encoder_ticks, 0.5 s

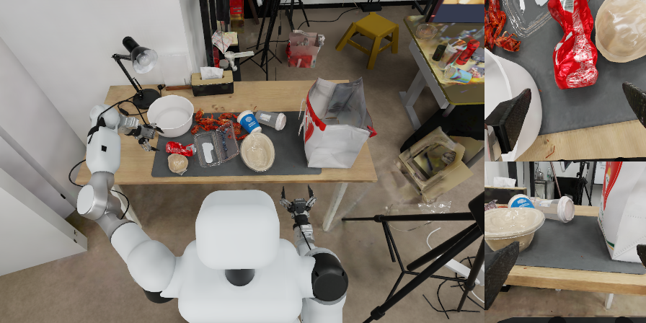R joints -104 86 32 131 1 1 0, 415 -222 110, 100 1 -4, 1 -100 6, 101. L joints -13 -45 22 -41 -2 -25 87, 665 371 107, 26 -46 -85, -91 20 -38, 81. Camera -193 -14 1192, 56 1 -83, -2 -100 -2
868,3028,2413,3543,2054,2054,2045,101,1905,1531,2294,1578,2024,1768,3039,81

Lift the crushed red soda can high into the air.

868,3028,2413,3543,2054,2054,2045,101,1852,1508,2385,1643,1985,1726,3035,80
